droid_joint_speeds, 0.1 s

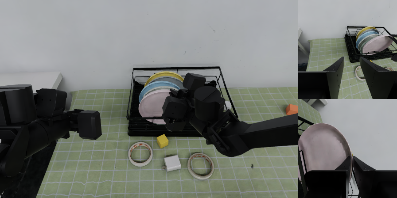R joints 37 107 46 48 14 -59, 422 -27 233, 90 38 -21, 35 -35 87, 3. L joints -4 57 42 -20 14 0, 318 232 284, 78 -29 -56, -26 -96 14, 33. Camera 9 50 672, 66 0 -75, -5 -100 -5

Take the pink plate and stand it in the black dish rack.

[-0.01, 0.35, -0.09, 0.44, -0.01, 0.00, 1.00, 0.00, 0.00, 0.00, 0.00, 0.00, 0.00, 0.62]
